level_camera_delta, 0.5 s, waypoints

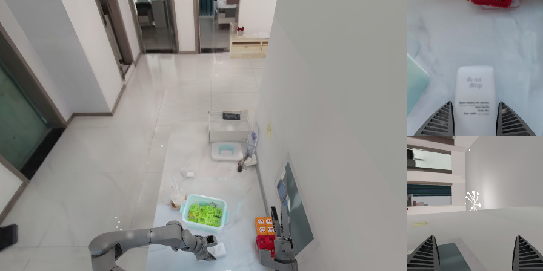R 283 825 379, 0 -41 91, 0 -91 -41, 119. L 15 1260 342, 39 91 11, 22 3 -97, 71. Camera 1292, -2 72 70, 100 2 0

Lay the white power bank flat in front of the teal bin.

R499500500500500500500 L487497516502506499494
